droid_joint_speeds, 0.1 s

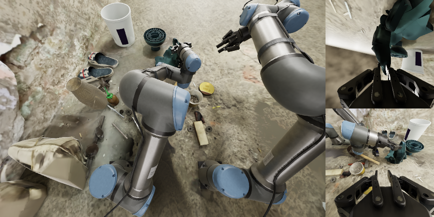R joints -100 -125 -62 -99 137 -112, 682 -318 265, -5 75 -66, 100 7 0, 33. L joints -114 -137 -81 13 121 153, 796 -88 203, 92 16 -37, -24 95 -19, 18. Camera 77 14 769, 40 0 -92, 0 -100 0

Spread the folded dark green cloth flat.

[0.00, 0.00, 0.00, 0.00, 0.00, 0.00, 0.62, -0.03, -0.07, 0.07, -0.01, 0.03, -0.01, 1.00]
